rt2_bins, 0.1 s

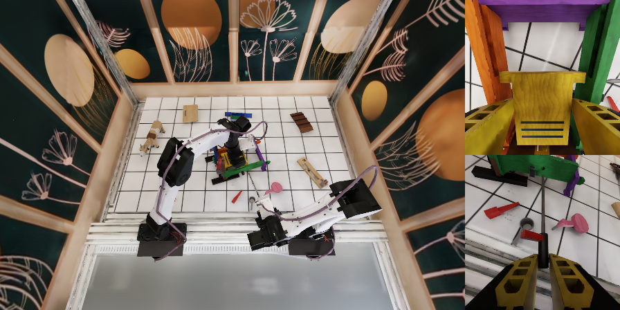R 77 -123 55, 71 10 -70, 32 -93 19, 14. L 327 -8 68, 6 -15 -99, -95 -31 -1, 75. Camera -182 3 951, 51 1 -86, -1 -100 -1

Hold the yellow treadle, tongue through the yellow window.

0 128 128 128 128 128 128 255 129 128 128 128 128 128 160
